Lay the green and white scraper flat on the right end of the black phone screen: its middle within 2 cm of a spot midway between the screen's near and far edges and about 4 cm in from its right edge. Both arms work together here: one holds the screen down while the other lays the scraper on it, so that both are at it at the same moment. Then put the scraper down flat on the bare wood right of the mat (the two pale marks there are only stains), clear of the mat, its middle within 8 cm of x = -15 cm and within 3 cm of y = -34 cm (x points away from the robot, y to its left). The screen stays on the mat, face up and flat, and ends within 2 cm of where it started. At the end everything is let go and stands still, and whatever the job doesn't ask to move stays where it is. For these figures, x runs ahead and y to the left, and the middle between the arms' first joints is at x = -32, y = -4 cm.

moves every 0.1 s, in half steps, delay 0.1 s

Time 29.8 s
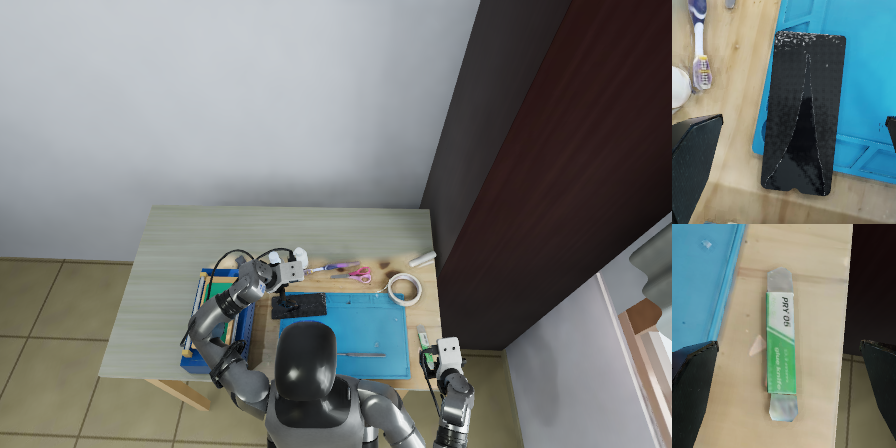C557 R562765326488563576599503513069e550738253 L469754364551585514516506402081e422724329

hold
hold
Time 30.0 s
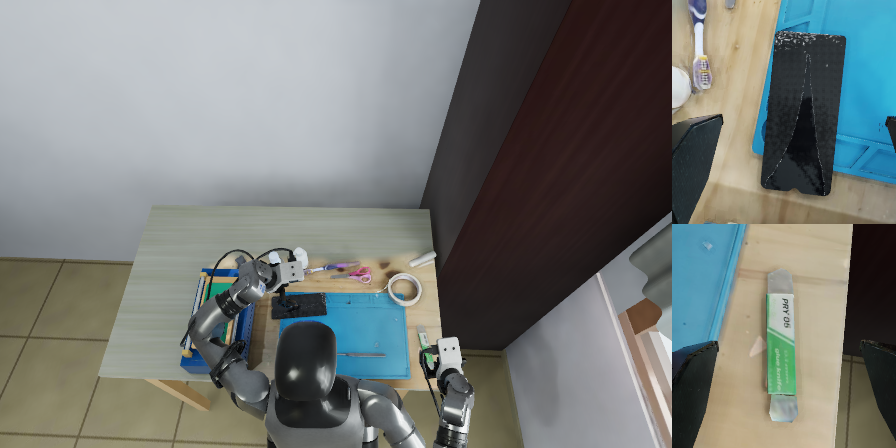C557 R562765326488563577599503513069e550738253 L469754364551585514516506402081e422724329

hold
hold
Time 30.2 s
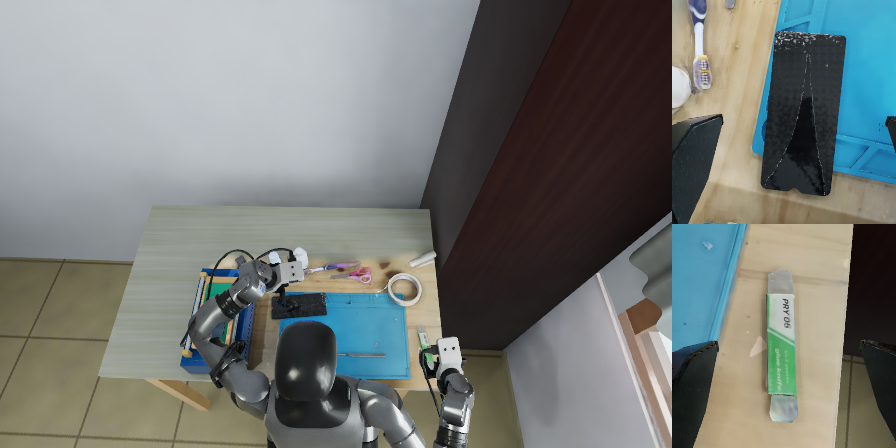C557 R562765326488563577599503513069e550738253 L469754364551585514516506402081e422724329

hold
hold
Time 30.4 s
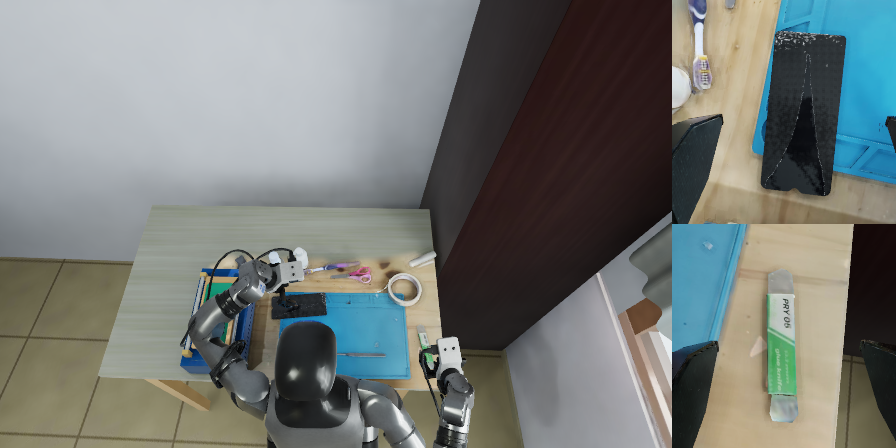C557 R562765326488563577599503513069e550738253 L469754364551585514516506402081e422724329

hold
hold
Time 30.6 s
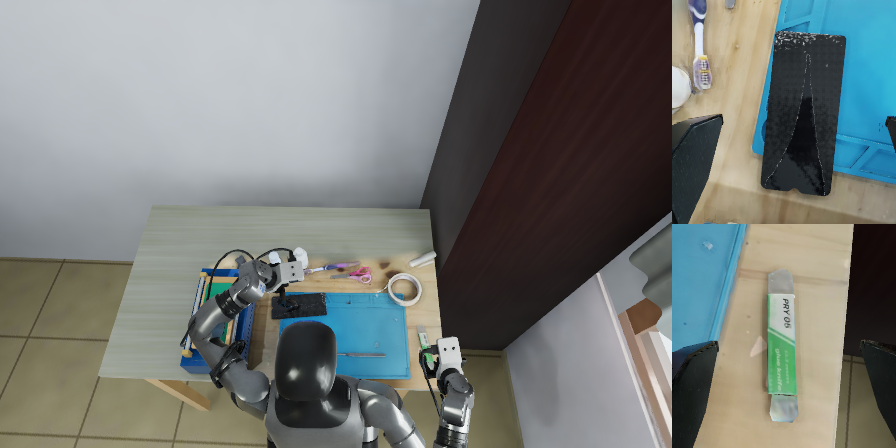C557 R562765326488563577599503513069e550738253 L469754364551585514516506402081e422724329

hold
hold
